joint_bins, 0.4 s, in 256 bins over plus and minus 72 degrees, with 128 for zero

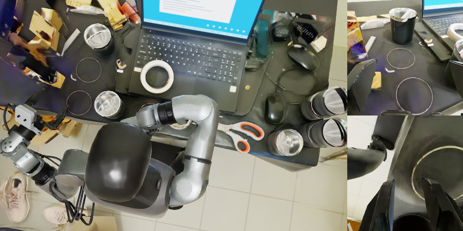R joints -109 -21 89 -23 81 71 7, 151 2 20, -4 3 -100, 92 40 -2, 27. L joints 12 18 78 -41 -23 51 -82, 153 285 135, 90 -33 -28, -33 -94 4, 82. Camera 90 -81 1007, 11 2 -99, 22 -98 0

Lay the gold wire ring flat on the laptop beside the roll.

131 130 130 130 125 127 127 85 128 128 128 128 128 128 128 255
